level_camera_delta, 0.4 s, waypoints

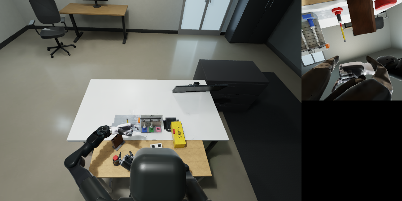R -146 973 376, -24 10 97, -95 -22 -21, 54, tips 4 88 179, 5 159 194, -8 97 125, -27 96 127, -46 98 126. L -86 824 454, 68 -51 -53, 67 14 73, 55, tips 37 88 158, 40 163 168, 39 104 106, 57 107 99, 74 111 95. Camera 1144, 2 75 66, 100 -3 0

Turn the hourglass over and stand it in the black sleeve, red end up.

R547485523496502512505t500501500i500500500l500500500 L500500500500500500506t500501500i500500500m500500500
